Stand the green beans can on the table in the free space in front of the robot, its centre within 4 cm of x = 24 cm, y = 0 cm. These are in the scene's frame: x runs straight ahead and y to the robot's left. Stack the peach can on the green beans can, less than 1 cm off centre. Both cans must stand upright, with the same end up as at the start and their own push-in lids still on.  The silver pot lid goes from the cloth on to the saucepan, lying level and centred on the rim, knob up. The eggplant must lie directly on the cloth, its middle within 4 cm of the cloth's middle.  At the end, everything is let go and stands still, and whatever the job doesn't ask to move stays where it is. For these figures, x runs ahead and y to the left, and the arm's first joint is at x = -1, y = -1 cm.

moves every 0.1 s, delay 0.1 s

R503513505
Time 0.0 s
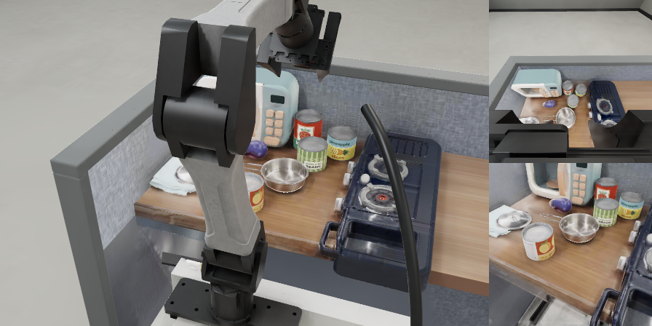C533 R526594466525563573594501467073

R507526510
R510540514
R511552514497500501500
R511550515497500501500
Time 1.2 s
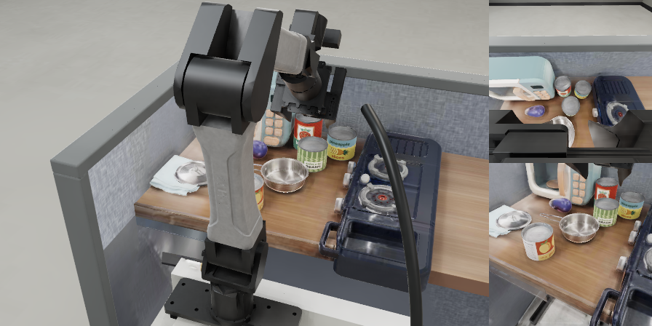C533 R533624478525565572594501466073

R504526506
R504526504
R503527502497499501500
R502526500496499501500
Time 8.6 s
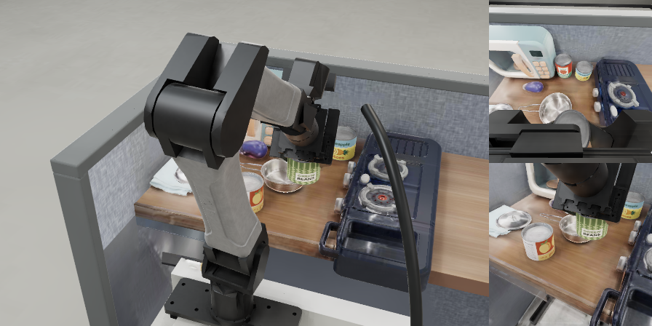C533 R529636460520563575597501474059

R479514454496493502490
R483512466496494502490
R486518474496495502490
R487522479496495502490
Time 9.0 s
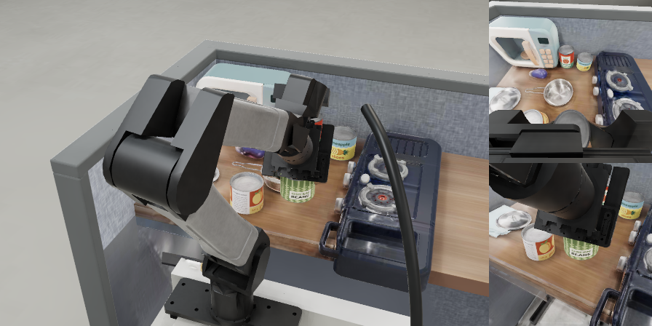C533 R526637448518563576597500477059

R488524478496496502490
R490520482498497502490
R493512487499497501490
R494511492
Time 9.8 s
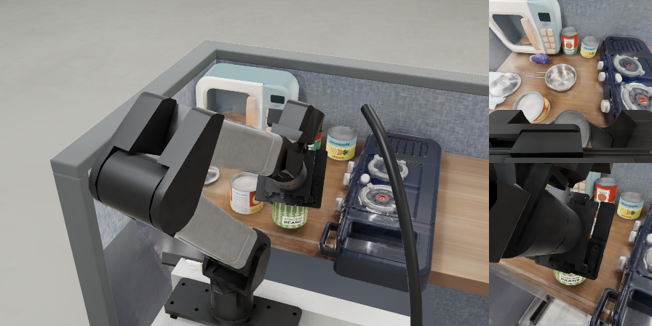C533 R522646441515566573598502479059

R499509500
R499506501
R499503501
hold
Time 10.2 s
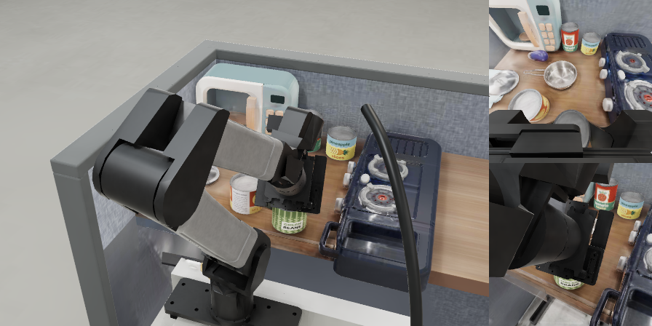C533 R522649441515566573598502479059

R498502500
R498502499
R498503499
R498503499
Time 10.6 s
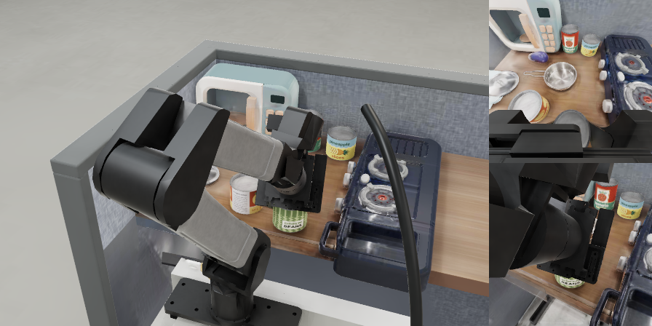C533 R522649442515566574598501480059

hold
hold
hold
hold
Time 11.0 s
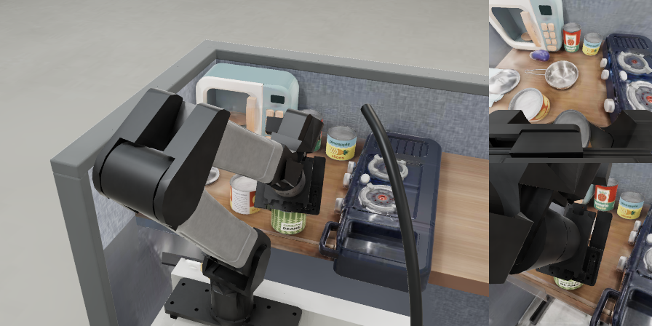C533 R522649441513566574598501481059

hold
hold
R500499499500500500515
R500499499500500500515
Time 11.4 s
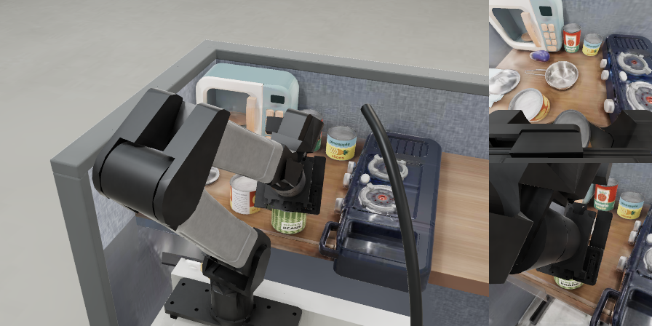C533 R522649441514565574598501481060

R500500500500500500513
hold
R499500500
R499500500
R500489497
R500478495
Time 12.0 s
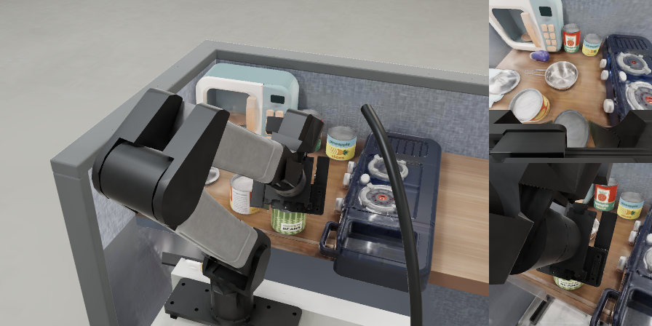C533 R522649441514565575598501481075

R499466491
R498458490
R487466495492495502500
R476478500483490503500
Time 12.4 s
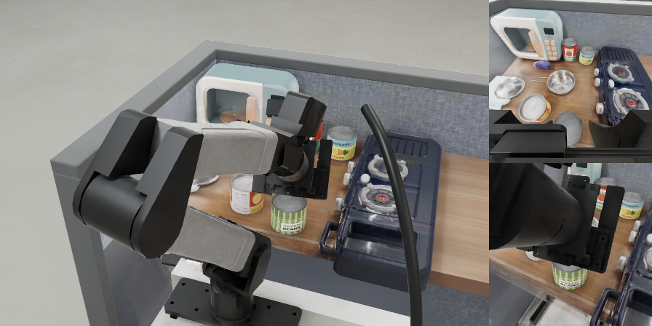C533 R523638441516562577598499480075

R469495504476486504500
R470506504473486503500
R475512501473488501500
R479509500476489500500
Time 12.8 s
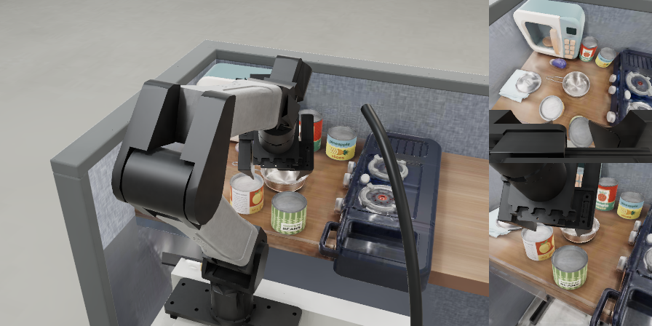C533 R514634446501575566600501497075

R486504500482492499500
R490502501486494498500
R491502500489496498500
R491501501490496498500
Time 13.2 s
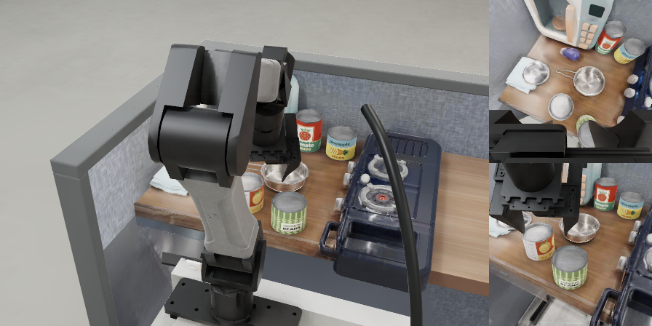C533 R508636447495585552600502508075

R493500502491497498500
R494499502492497499500
R494499503493498499500
R493500502493498499500
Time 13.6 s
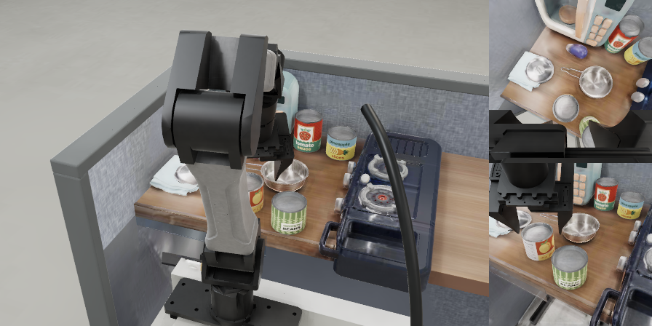C533 R506637449493589546599502513075

R494499502494498499500
R496499501495499499500
R499498500497501499500
R500497500
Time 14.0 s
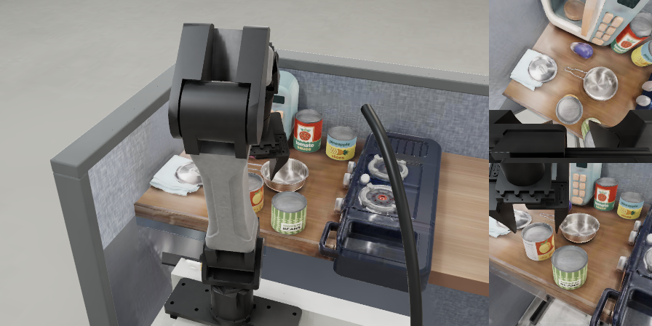C533 R504638449491590542599502516075

R500497500
R500497500
R500498500
hold
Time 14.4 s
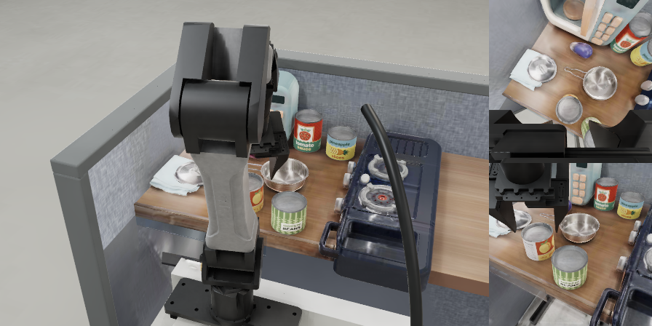C533 R504637449492591541599502515075

hold
hold
hold
hold
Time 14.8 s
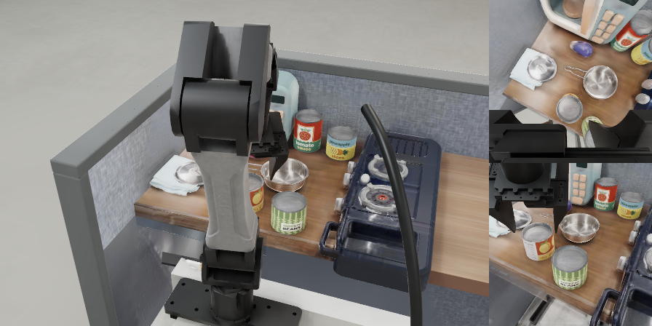C533 R504637449492591540599502514075

hold
R498510507
R497519511
R496524514
R498523513
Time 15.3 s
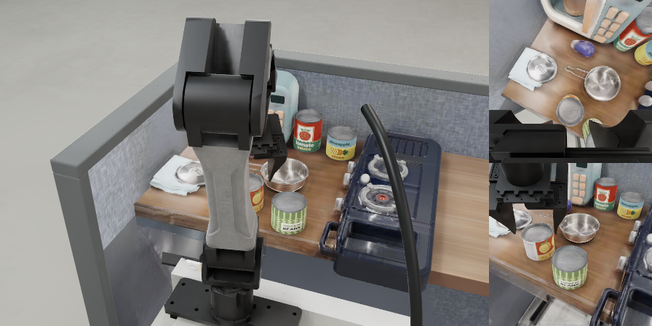C533 R503640450492592539599502515075

R499521510
R500519508
R500517506
R500516504
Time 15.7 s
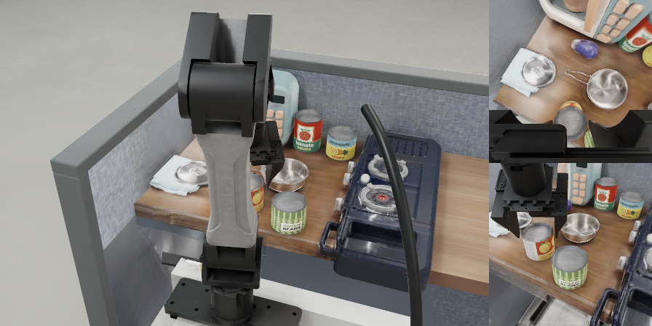C533 R502645453492592539599502515075

R500515503
R499515503
R499515502
R499513501
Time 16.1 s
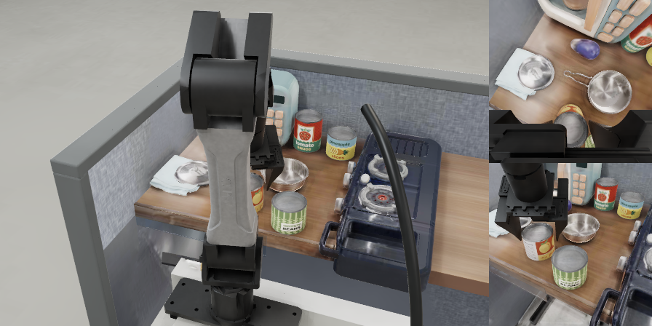C533 R502648455492591540599502515075

R500511500
R500508499
R500507498
R500507497
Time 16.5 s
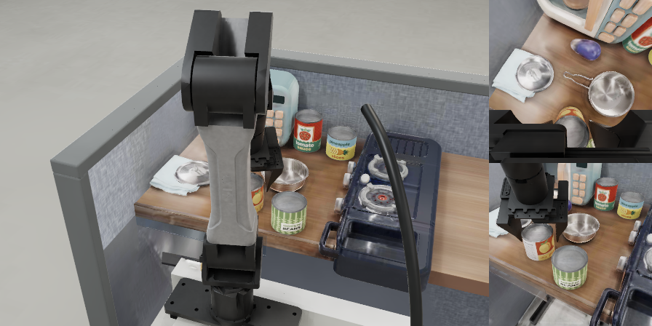C533 R502649456492591541599502515075

R500507497
R500506497
R500503499
hold
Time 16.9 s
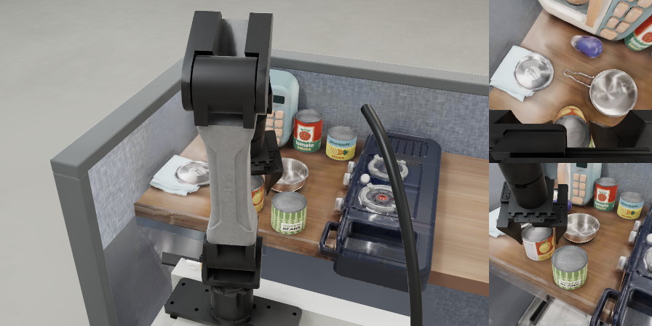C533 R502650455492591540599502515075

hold
hold
hold
hold
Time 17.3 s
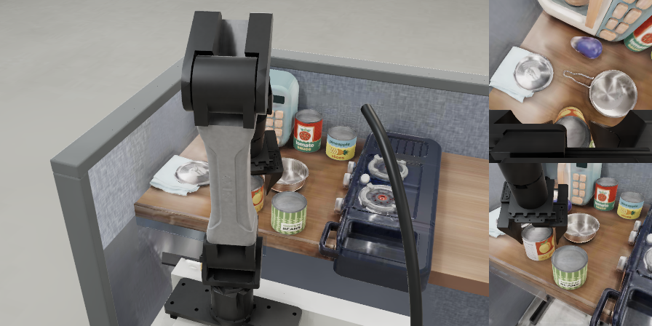C533 R502650455492591541599502515075

R500501499499500500475
R500501499499500500475
R500500499499500500487
R500500499499499500491
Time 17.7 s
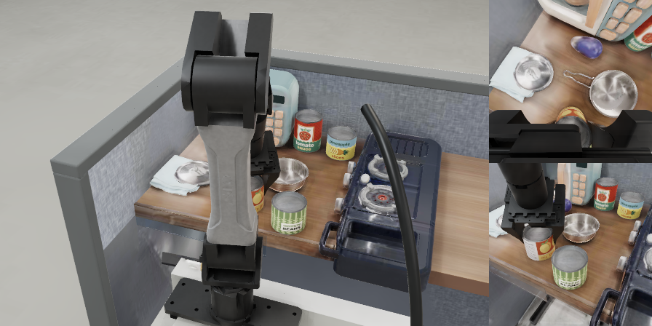C533 R502651455492591541599502515060

R500500499499499500491
R500500499499499500491
R500499499
R500498499
R500489499
R500480499
R503464497500504500490
R507450498502509499490
